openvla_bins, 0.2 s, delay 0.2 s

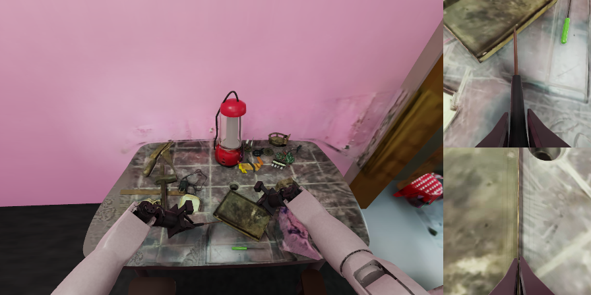R 170 259 999, -53 34 78, 53 -59 61, 2. L -118 300 844, 67 41 63, 27 65 -71, 18. Base. Camera 896, 1 -72 -69

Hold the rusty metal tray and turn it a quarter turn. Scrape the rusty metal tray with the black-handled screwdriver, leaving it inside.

128 128 128 128 128 128 0 152 116 126 124 121 130 0 128 128 128
